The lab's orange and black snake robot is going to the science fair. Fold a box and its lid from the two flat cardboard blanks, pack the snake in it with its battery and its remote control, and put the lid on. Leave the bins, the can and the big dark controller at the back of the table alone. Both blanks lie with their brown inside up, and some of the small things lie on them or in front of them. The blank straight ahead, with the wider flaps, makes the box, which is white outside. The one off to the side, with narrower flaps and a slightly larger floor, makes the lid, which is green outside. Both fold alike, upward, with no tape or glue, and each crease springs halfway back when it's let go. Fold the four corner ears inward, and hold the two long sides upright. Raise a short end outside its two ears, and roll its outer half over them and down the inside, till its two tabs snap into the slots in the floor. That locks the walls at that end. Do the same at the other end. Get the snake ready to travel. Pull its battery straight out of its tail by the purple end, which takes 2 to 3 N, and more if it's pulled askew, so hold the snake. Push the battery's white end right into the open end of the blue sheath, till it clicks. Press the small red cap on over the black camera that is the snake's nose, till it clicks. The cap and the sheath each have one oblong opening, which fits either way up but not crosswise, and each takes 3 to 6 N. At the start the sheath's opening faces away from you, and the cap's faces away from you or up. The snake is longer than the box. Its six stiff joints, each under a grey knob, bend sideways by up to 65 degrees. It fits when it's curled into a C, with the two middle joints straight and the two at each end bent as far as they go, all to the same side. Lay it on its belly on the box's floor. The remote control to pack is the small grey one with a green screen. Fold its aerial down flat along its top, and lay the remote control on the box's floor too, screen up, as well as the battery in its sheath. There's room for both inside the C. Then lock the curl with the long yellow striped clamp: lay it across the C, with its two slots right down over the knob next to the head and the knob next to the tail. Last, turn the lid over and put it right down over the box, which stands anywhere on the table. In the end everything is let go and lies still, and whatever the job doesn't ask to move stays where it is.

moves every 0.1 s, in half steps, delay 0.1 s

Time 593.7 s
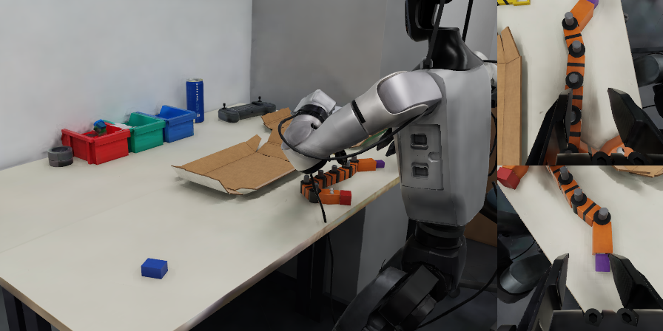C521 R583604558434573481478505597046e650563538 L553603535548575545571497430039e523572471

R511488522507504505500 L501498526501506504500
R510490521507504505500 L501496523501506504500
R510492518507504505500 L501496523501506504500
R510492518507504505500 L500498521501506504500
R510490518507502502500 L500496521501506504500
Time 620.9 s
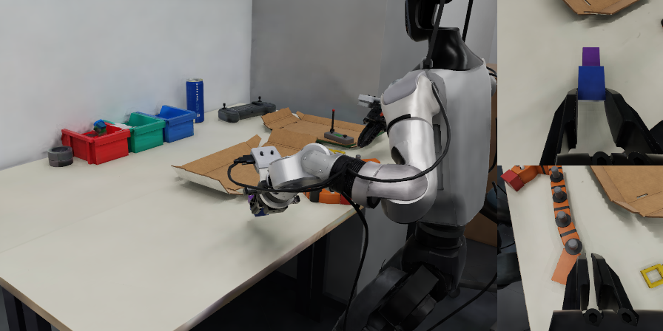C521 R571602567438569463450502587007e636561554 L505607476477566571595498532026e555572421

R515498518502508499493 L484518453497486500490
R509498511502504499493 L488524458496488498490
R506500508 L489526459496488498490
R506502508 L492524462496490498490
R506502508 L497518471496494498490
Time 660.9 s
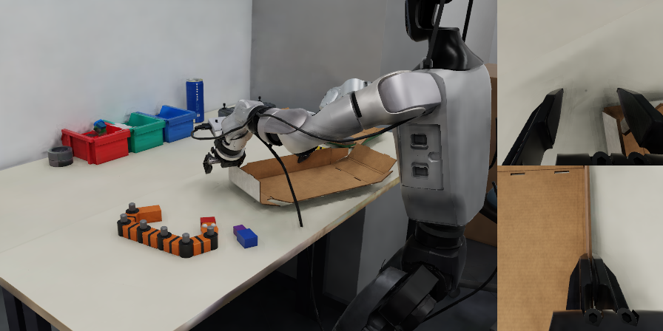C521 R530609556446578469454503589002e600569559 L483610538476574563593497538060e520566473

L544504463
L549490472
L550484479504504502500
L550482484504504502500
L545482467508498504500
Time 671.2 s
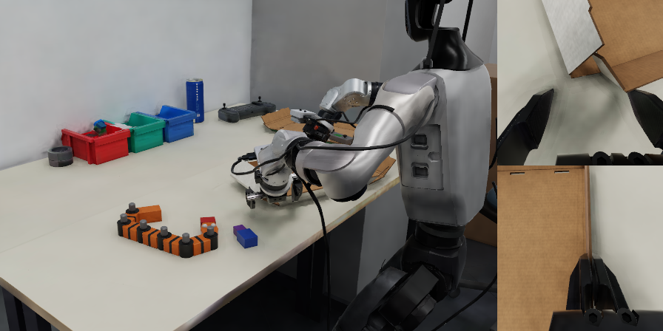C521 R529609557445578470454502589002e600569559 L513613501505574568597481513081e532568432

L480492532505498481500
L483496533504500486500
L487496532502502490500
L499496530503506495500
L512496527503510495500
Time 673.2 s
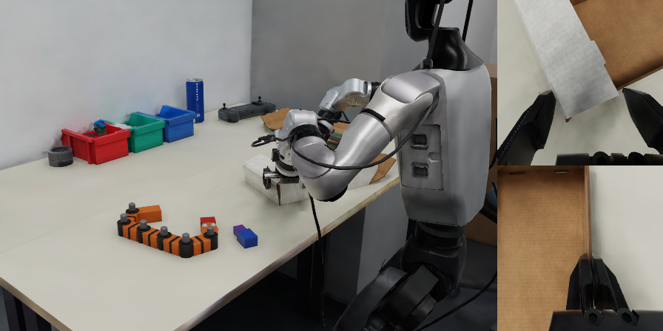C521 R530609557446578470454502589002e600569559 L521610514500577563600495505072e528574443

L514486522508506501492
L511484519508504501492
L511484519508504501495
L511484519509506498500
L511484519509506498500
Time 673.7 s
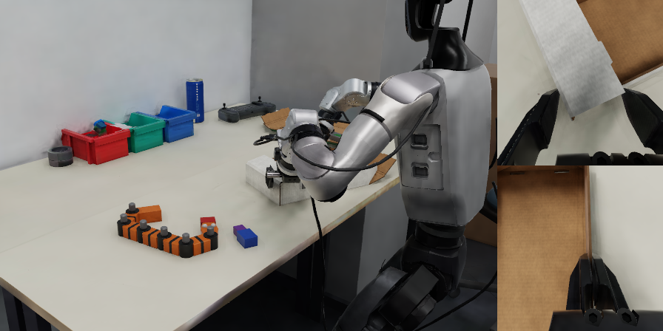C521 R530609557446578470454502589002e600569559 L522610514499578563600497505067e528574444

L511486519509506498500
L511486519509504498500
L511486519509504498500
L511486519509504498500
L510486518509506498500
L510486518509506498500
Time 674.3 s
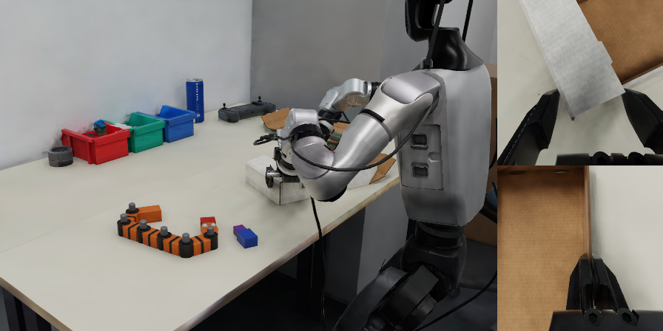C521 R530609557446578470454502589002e600569559 L522610514499578563600497505066e528574444

L513486518509506498500
L513486518509504498500
L513486518509504498500
L515478518510504481500
L518468519512502464500
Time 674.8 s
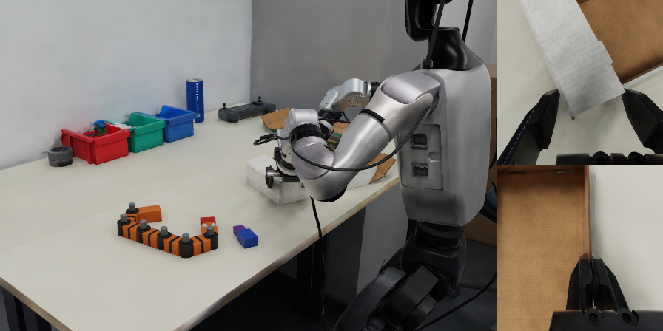C521 R530609557446578470454502589002e600569559 L522610514499578563600496506066e528574444

L518464519514500452504
L518466519517496449500
L515472518521494451500
L513472518523492452500
L511474517523490452500
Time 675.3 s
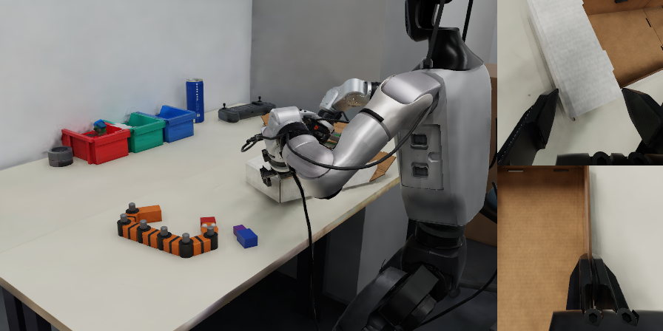C521 R530609557446578470454503589002e600569559 L521606516517570569594467511070e528574444

L511474517524490451500
L507478518528484456500
L503482519529480460500
L500482521530476464494
L497482521530476467494
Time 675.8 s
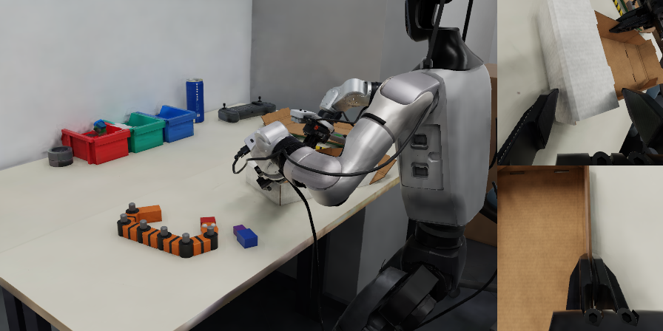C521 R530609557446578470454503589002e600569559 L519604517522553582578440518070e531577443

L495484519527476470488
L497486518525478474490
L501492517507488496487
R497498497 L507496518493496516491
R497498497 L509500516479502531489
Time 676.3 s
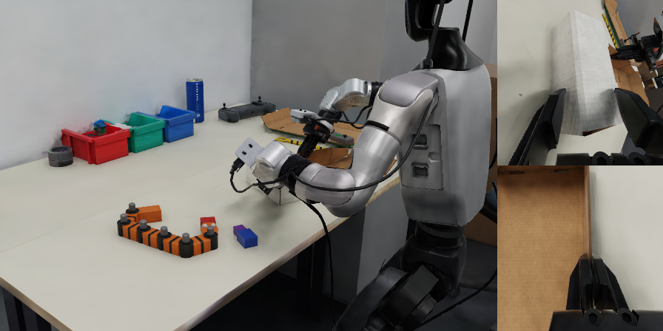C521 R530609557446579470454503589002e600569559 L516604519511542590566429525053e536582443

L509502516476502533492
L509506514474502535489
L512508511474502535492
L513510510473504536493
L513512510473504536495
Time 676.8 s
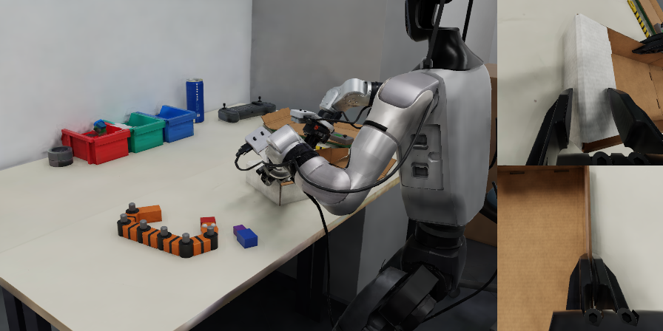C521 R530609557446579470454503589002e600569559 L515606521492561579582459540037e535583446

L511516509470502533495
L509520511469500531500
L506526510465498527495
L502532509461496522500
L500536506465498511500
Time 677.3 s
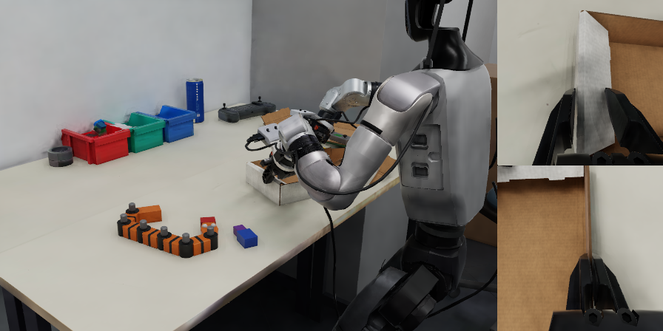C521 R530609557446579470454503589002e600569559 L513609523474572564586488549032e533584453

L501536502471502503500e479486528
L502532499477504498500e478482514
L500526500483504499500
L500516500489502499495
L500510500494502500495
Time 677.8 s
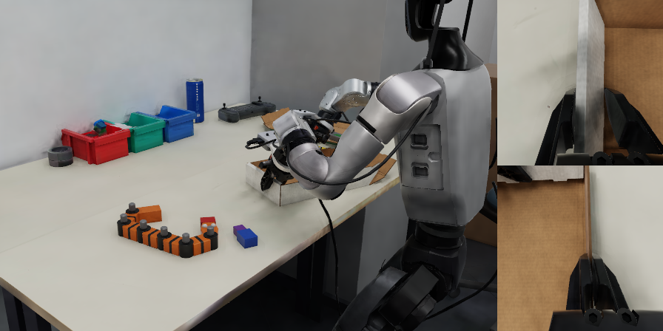C521 R529609556446578469453503588002e600569559 L512615524472582550586499551029e530582459

L500504500
R501500504 L497500500
L493500498498504501490e488486495
L490498498497502503490e486484493
R501500504 L492498499500502503487
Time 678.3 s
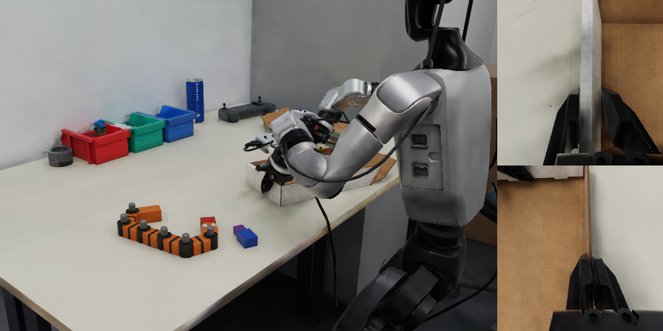C521 R529609556446578469453503588002e600569559 L511616523473583550587498550021e529581459

R501500504 L493496501501502502491
R501500504 L494496502500502503485
R501500504 L497496503500500503487
L498496504500500503493
L498496504500500503493
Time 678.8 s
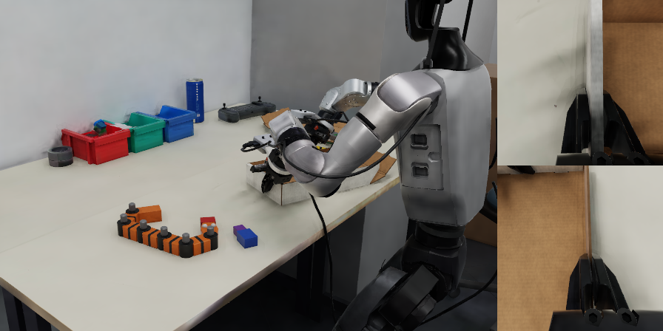C521 R530609556446578469453503588002e600569559 L510616522473583549587498550009e528580458

L498496504500500503493
L498496504
L498496504
L500496503
L500498503
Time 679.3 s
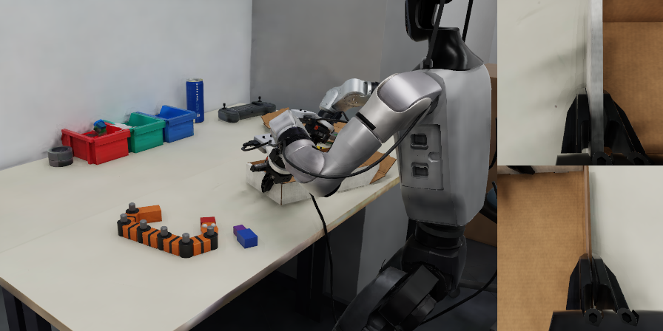C521 R530609556446578469453503588002e600569559 L510616522472583549587500550009e528580458

hold
hold
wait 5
L498498501500500500519
L498498501500500500519
L500502497499502498513
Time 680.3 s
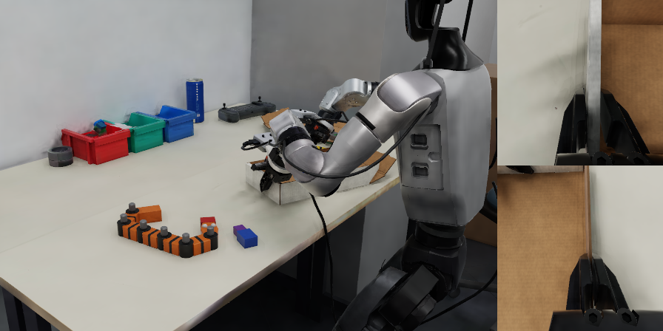C521 R530609557446578470454503589002e600569559 L510615523472582550586499550019e528580459

R500500494 L501506492
R500500494 L499506493
L498504491
L498504494
L500472497511508507500
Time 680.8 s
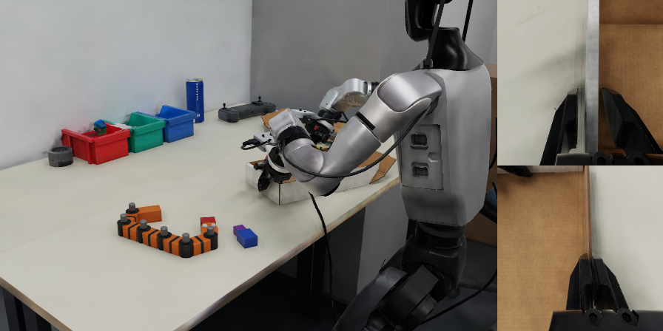C521 R530609557446578470454503589002e600569559 L510615523473582550587499550026e527579458

L501440502523518512500
L501440504522518510500
L508444509522522508500
L511446507521528506500
L514460501514536507500
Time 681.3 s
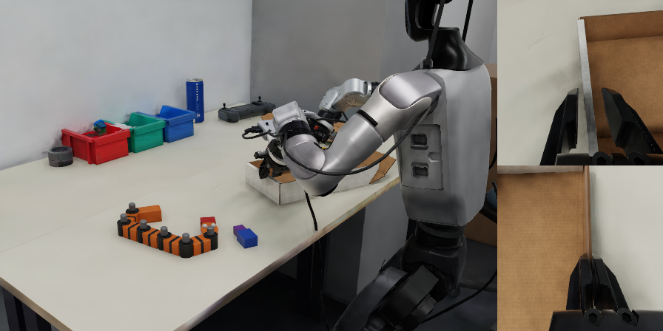C521 R529609556446578469454503589002e600569559 L511606522476574562593498538026e526576452

L524478501507544505500
L529494497500546503500
L529496497500548503500
L530496498500548503500
L529496497500548503500
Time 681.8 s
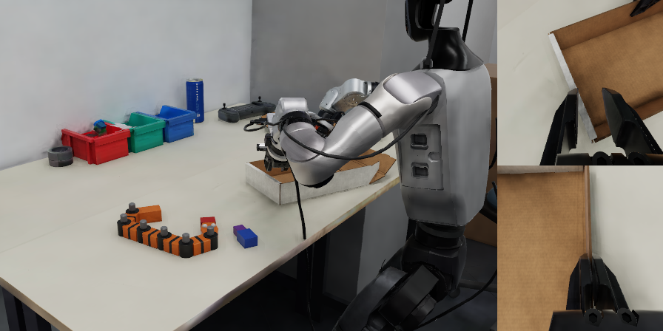C521 R529609556446578469454503589002e600569559 L516603520497572569600499506026e523568446

L529496497500548503500
L526498497497546503500
L525500495497546503500
L523500494497546503500
L522500492498546504505
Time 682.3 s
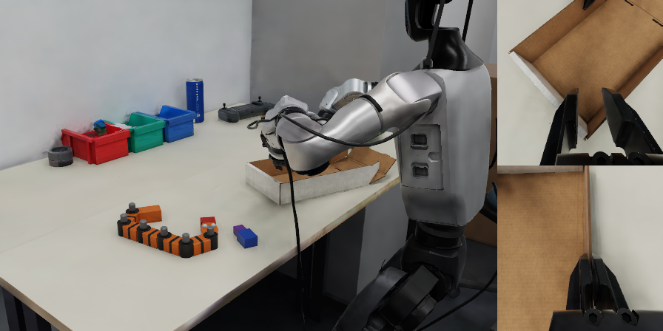C521 R530609556446578469454503589002e600569559 L523602519521574564595499469026e521562445

L522500492498546504505
L521500490498546504500
L521500490497546503500
L524500491497548503500
L524500491497548503500
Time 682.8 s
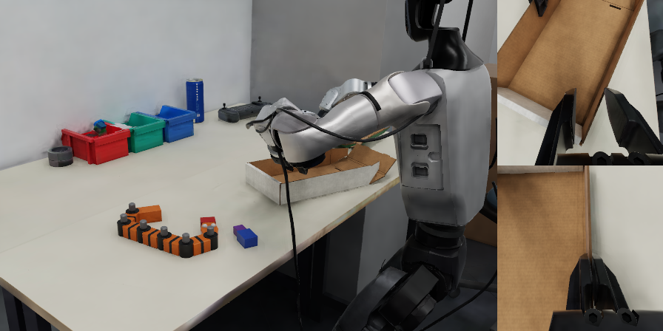C521 R530609556446578469454503589002e600569559 L529602516542575551578499438030e520560448

L524500491498546504500
L522500492498546504500
L518512493498538501500
L510524494498528501500
R501500502500500500526 L502540496500514503500
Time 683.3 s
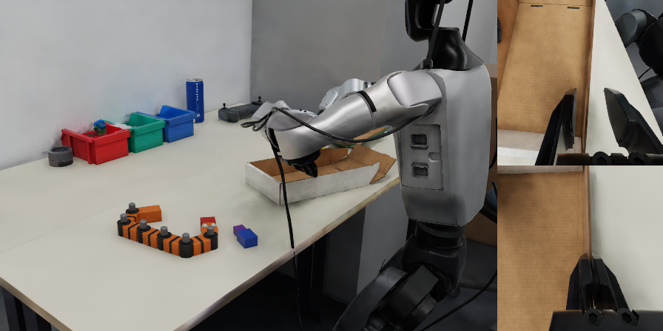C521 R530609556446578469454503589002e600569560 L535604514556576532552497414030e519562453

R500500500500500500526 L497552500500506503500
R507470505500500500518 L494538500
R512442508 L494518500
R515420508 L494502500
R528444502498516504500 L497500500501500502470
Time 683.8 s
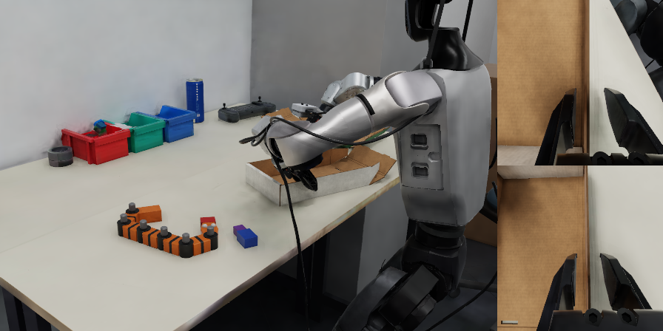C521 R531604557446579470453502588027e602567560 L535610514557577530549498413030e519564455

R544472497498530507500 L497500500501500502470
R552488490498540510496 L497500500500500500484
R550482492500542513500
R551482496502542514492 L503500495500484500500
R551482496503540513494 L508502491500468500500
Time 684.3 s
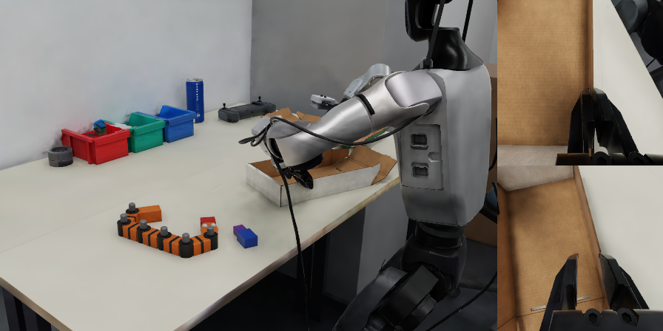C521 R541600556437576482476503597023e613572558 L535611513556577531550498413002e520564454

R552482500503542513492 L515500487499456498499
R555486501503542510494 L518500487499454498499
R558492501503542510493 L520502486499454498499
R555494501504538507495e545520460 L515502487499458498499
R543496498503526503500e539506475 L512502490497470497499
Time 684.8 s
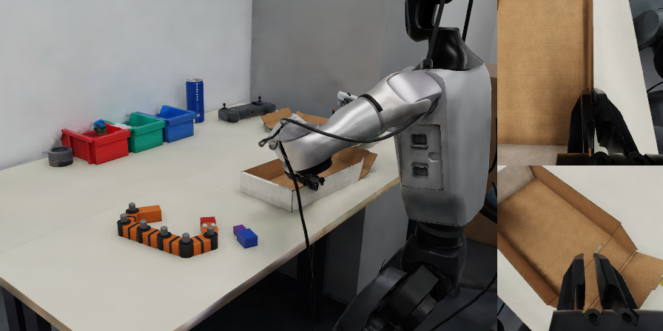C521 R553597555428569505508500600011e621583547 L537611511543577547574500433002e522563445

R531496490498518504500 L509502489497476497499
R528500490498516504500 L508502491499478498499
R528504490498516501500 L509502489499480498499
R524504491498512501500 L511502491497484497499
R521504490497510500500e534492485 L508502491497486497499
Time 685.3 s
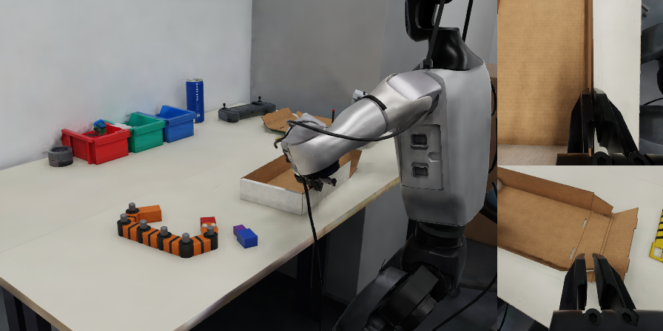C521 R560596555427566519525500597010e628585541 L539611510533577555585500448002e524563440

R515504493498508501500e535486492 L505502493499490498499
R506504492497502500490 L508502491499482498499
R502506490497500500490 L511504488499474498499
R502506493 L514504486497472497499
R504508492e519482507 L511504488497484497499
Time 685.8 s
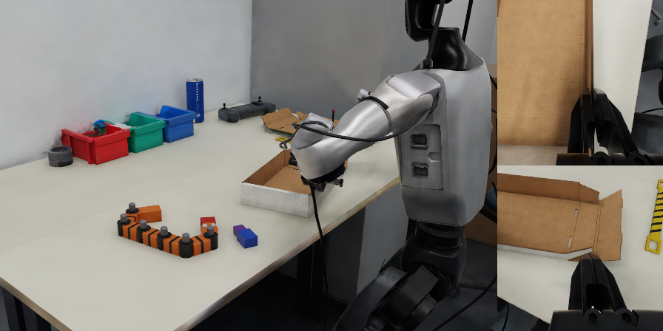C521 R561596556427565522529499596000e632583540 L540611509526576559592500460002e525563438

R502510490495498497500e519482507 L506504492496494498499
R500508494 L503504495
R499504496 L503504495
R503502500 L503504495
L503504495
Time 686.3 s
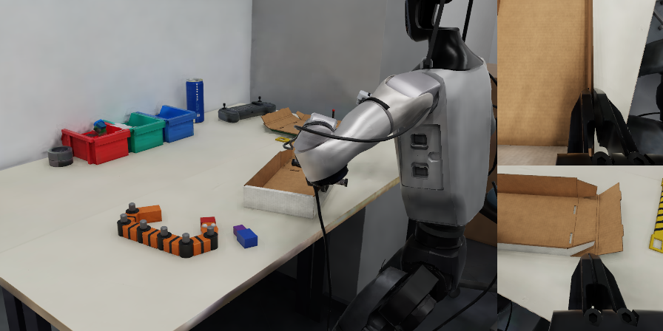C521 R561596554427566521528501596000e633582541 L541610509524576560593499464002e526564437

L502504496
L502504496
L502504496
L502504496
L502502496
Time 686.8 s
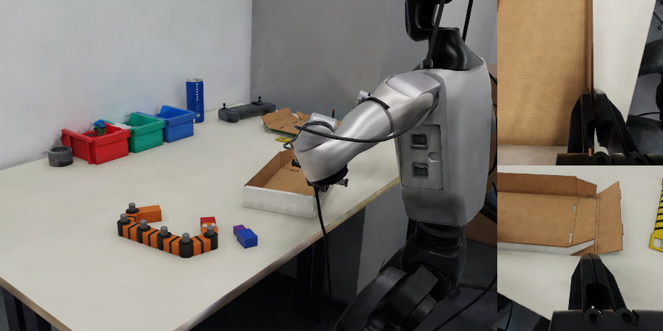C521 R562596554428566521528501596000e634581541 L541611508523577560593499464002e526564437

Re521478509
Re534454519
Re539438525
R493498498e532434525
Re527424529
Re523416530
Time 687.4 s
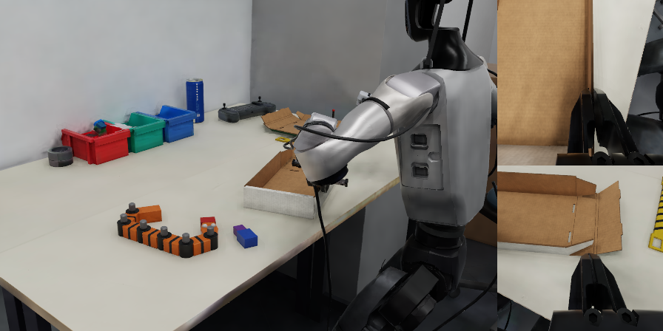C521 R562597555428566521528501596000e639572545 L541611508523577560593499464002e526564437

Re516410531
Re508426525
hold
R504502502
R505502503
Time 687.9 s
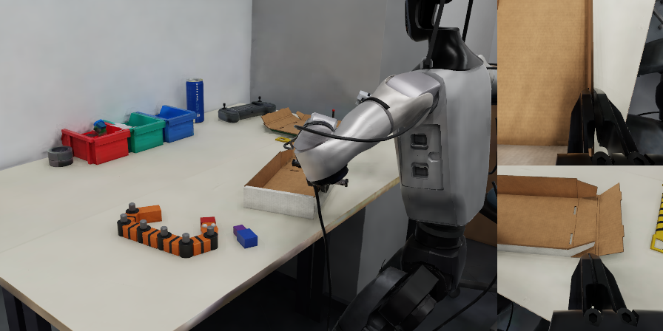C521 R561596554427565520528502596000e642561550 L541611508523577560593499464002e526564437

R504502502
hold
hold
R507524499498494486500
R513548500495490473500
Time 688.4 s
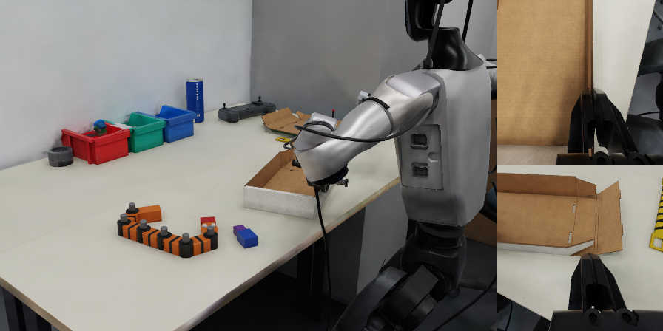C521 R562597555428566521528501596000e641559551 L541611508523577560593499464002e526564437

R506572500495492475500
R500586500494496484500
R477560506499498493500
R458526515503498495500
R450508508
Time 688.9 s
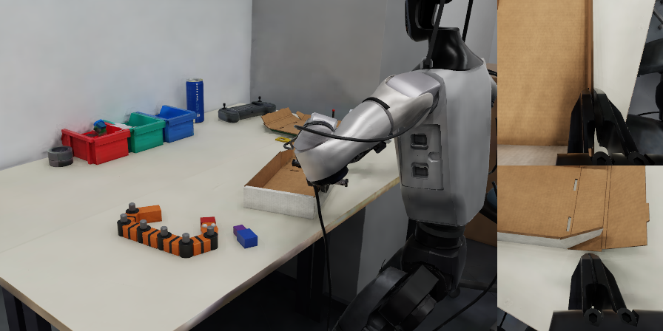C521 R556608555434573516524501597000e634566553 L541611508523577560593499464002e526564437

R456510500
R460494505
R462474517
R453468529
R445474533
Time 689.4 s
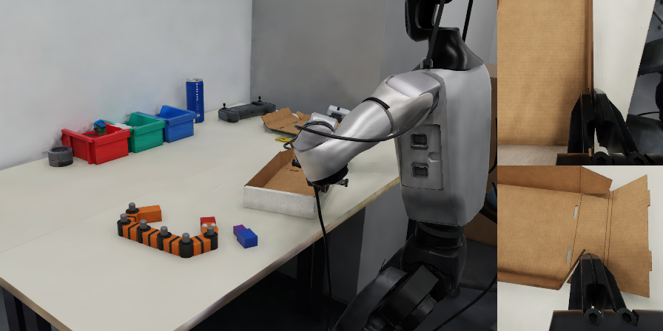C521 R547606558435574516524500597000e622570557 L541611508523577560593499464002e526564437

R447482534
R446490532
R437494534
R428494539
R453496534
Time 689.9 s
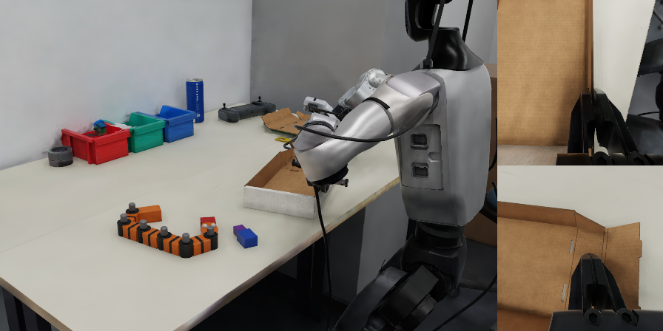C521 R533603564435575514523502597000e608568560 L541611508523577560593499464002e526564437

R453498534
R440492535
R423488542
R450492534
R478524524
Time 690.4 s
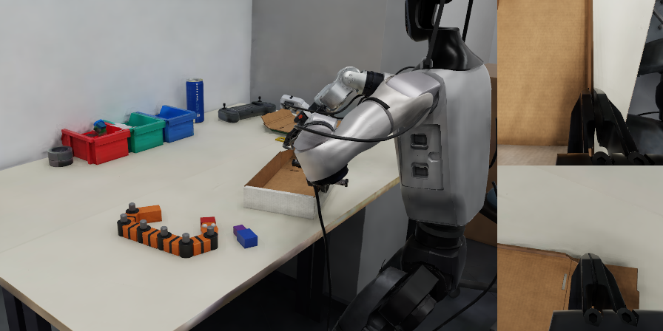C521 R520603570436576514523502597000e595566560 L541611508523577560593499464002e526564437

R491550508
R488536502
R510514494
R527496482
R535486468502496506500
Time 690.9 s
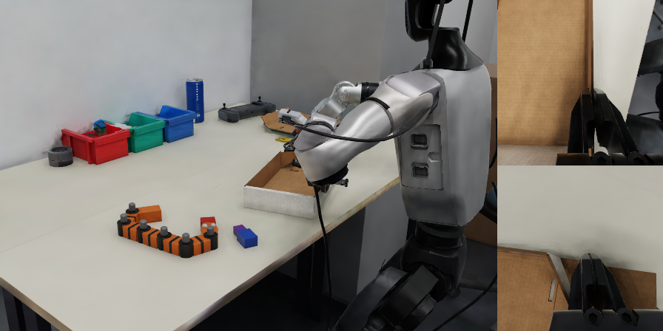C521 R521613571438577516525500597000e595569558 L541611508524577560593499464002e526564437

R535478460501496507500
R528474458501496507500
R521470459501496507500
R519434476502496506500
R524400491502498506500
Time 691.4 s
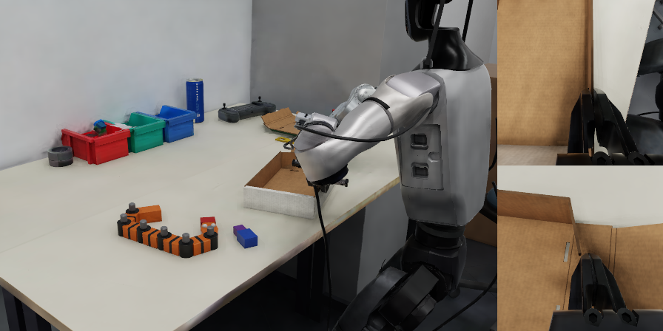C521 R531612564438577516525500597000e606572558 L541611508524577560593499464002e526564437

R535408517502500506500
R543434529501500507500
R541458536501500507500
R539472538501500507514
R541482546502502509506
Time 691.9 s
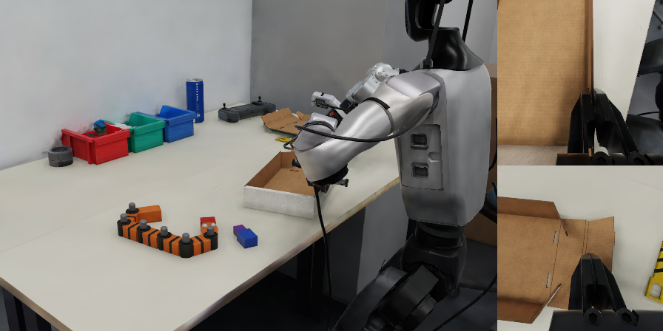C521 R542601569438577517527501596002e615565561 L541611508524577560593499464002e526564437

R546486558506504510500
R526480543506502510500
R518488537506502510500
R517500533505502509500
R522508539506504508500
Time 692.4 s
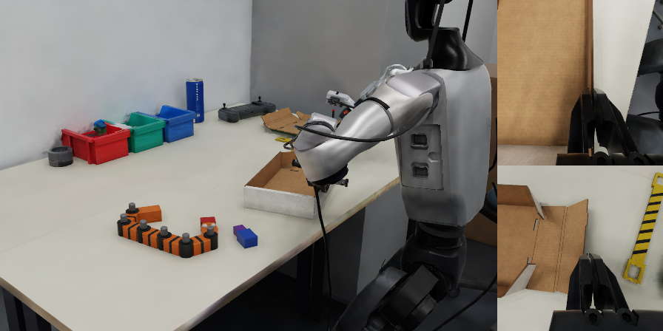C521 R551603577436575517529503596002e625562560 L541611508524577560593499464002e526564437

R509496529506502508500
R497498518507502505500
R493504511505500503500
R495512507
R494510505
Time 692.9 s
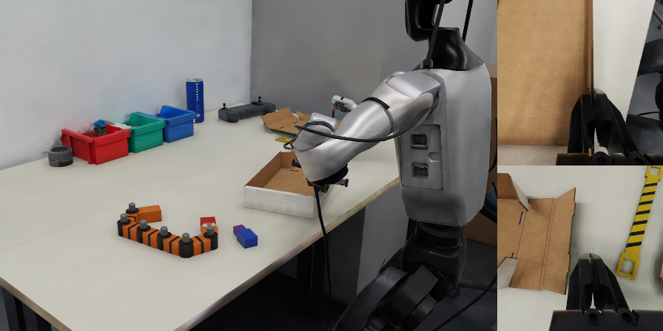C521 R554606580435574519531503595002e628563558 L541611508524577560593499464002e526564437

R495508504
R495508504
R495506504
R494508505
R495502507
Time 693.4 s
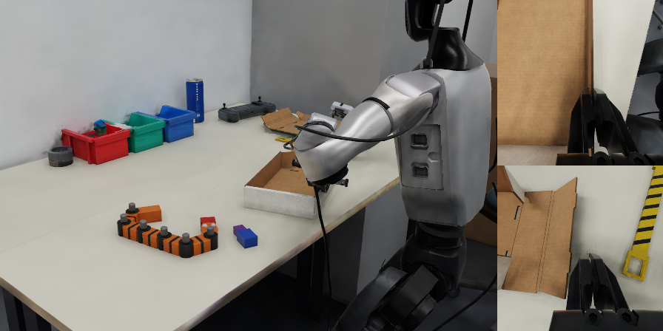C521 R553610579435574519531502595002e627565558 L541611508524577560593499464002e526564437

R495496507
R497492505
R497492505
R497492505
R495490507
R497492505
R495492504
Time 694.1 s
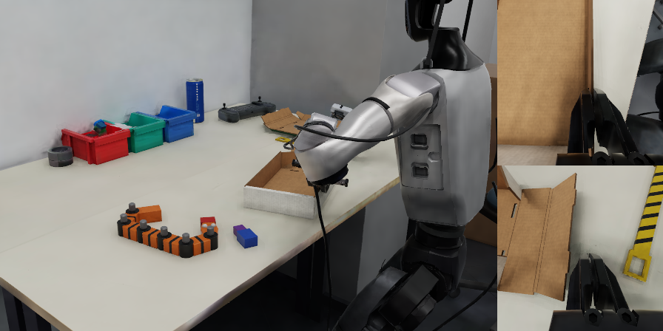C521 R553611579435574519531502595002e627566557 L541611508524577560593499464002e526564437

R497494503
R498496501
hold
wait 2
R500500497485504507500
R498502494470506514500
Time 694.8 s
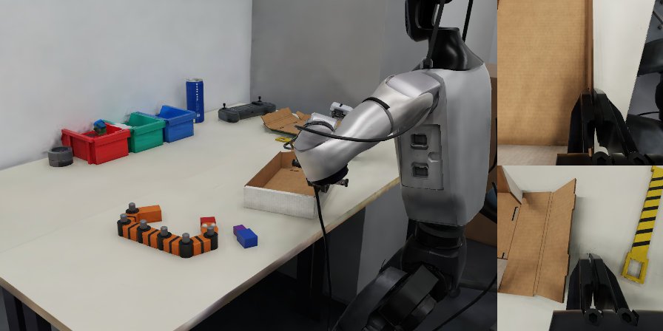C521 R553610579434573520530502595002e627566557 L541611508524577560593499464002e526564437

R498502494461508519506
R495504491457508520506
R495502491456508522505
R495502491454510523500
R498502491456510522505
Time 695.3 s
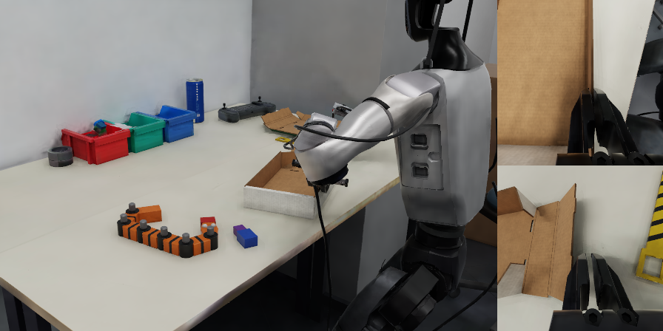C521 R553610579426567504533531589007e628567557 L541611508524577560593499464002e526564437

R498502491456510522505
R492494481467506517505
R489488468478504511500
R481478453485502507507
R478472443488500505506
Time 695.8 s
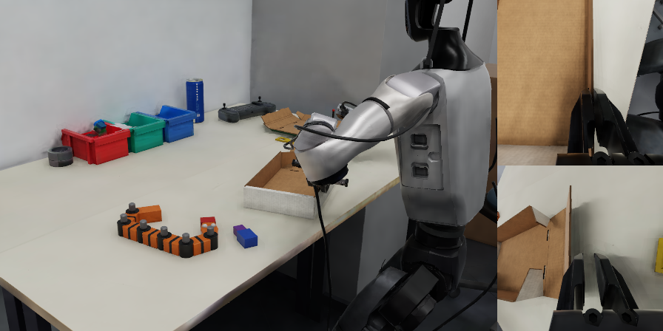C521 R552609576419558495533553578014e628569555 L541611508524577560593499464002e526564437

R474472438491498505511
R474476435491498505509
R473484431490500506510
R474490428488500507507
R473496424491498505506
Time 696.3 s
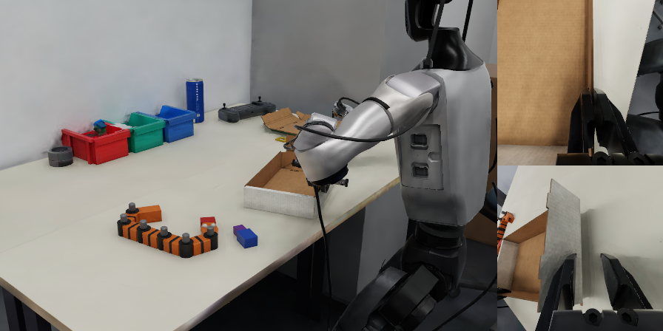C521 R547605565417555494533557575029e629572553 L541611508524577560593499464002e526564437

R474502420494496500500
R480510426504496492500
R484514435513494487500e478530487
R493516454523492481500
R500520472532492476500
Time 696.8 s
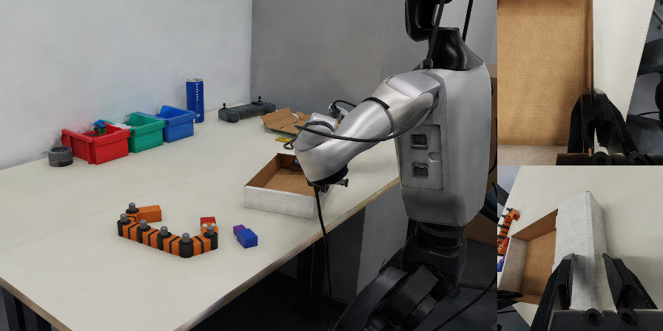C521 R541604553418557497533553578033e626577550 L541611508524577560593499464002e526564437

R505522481537494472500
R506524482537494472500
R503528485534494469500
R501532486533494467500
R499536490530494464495
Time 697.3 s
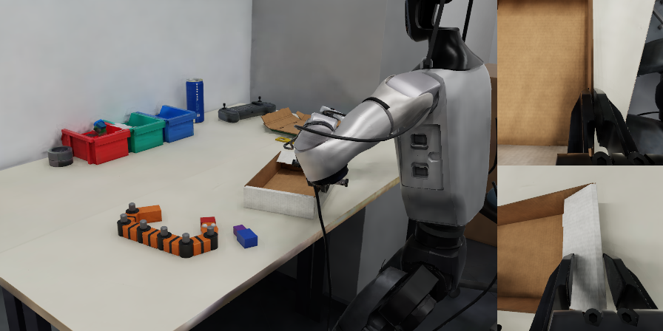C521 R539606551429569514538521590034e618578552 L541611508524577560593499464002e526564437

R499542496526494463495
R500544497513494466500
R503542497501496473500
R506538498493498480500
R505532496494498484500
